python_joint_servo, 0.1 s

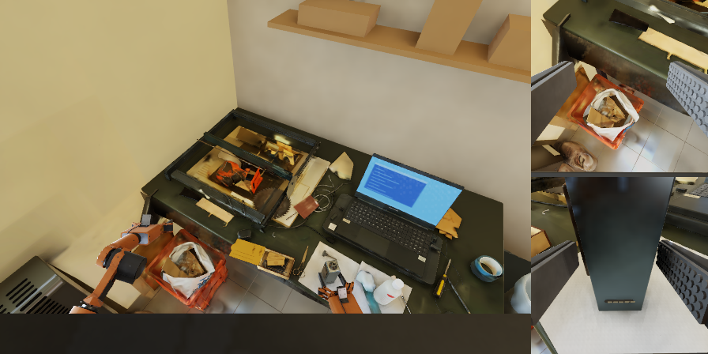R joints 95 -83 -117 -36 25 -31 -7, 406 -233 56, 92 15 -37, 16 -99 0, 64. L joints -80 -89 104 -100 16 46 -19, 546 393 198, 72 1 -70, 0 -100 -2, 73. Torso joints 210. Base. Camera 55 1 1013, 66 0 -75, 0 -100 0
right.servo_j([1.651, -1.446, -2.034, -0.631, 0.431, -0.534, -0.126])
right.gripper.move(0.064)
left.servo_j([-1.392, -1.550, 1.817, -1.750, 0.281, 0.805, -0.339])
left.gripper.move(0.073)
torso.move(0.210)
base.move(0.000, 0.000, 0.000)

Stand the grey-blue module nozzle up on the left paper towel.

right.servo_j([1.651, -1.446, -2.034, -0.631, 0.431, -0.533, -0.126])
right.gripper.move(0.073)
